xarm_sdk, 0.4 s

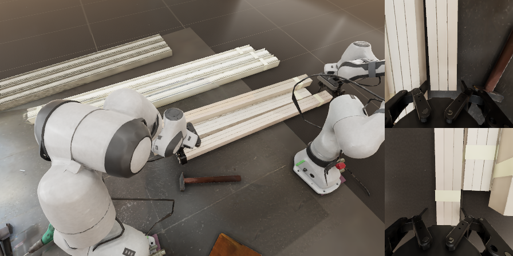R 295 -824 41, -4 0 -100, 100 0 -4, 88. L 305 121 28, 2 -1 -100, -100 1 -2, 88. Camera -158 260 979, 51 -23 -83, -42 -91 0
right.set_servo_cartesian([294.8, -823.8, 41.2, -177.9, 0.0, 90.0])
right.set_gripper_position(846)
left.set_servo_cartesian([304.7, 120.9, 28.3, -179.1, -0.8, -90.5])
left.set_gripper_position(850)

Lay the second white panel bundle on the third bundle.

right.set_servo_cartesian([302.1, -824.9, 27.9, -179.9, 0.3, 90.0])
right.set_gripper_position(849)
left.set_servo_cartesian([304.3, 101.6, 23.3, -179.8, -0.2, -90.3])
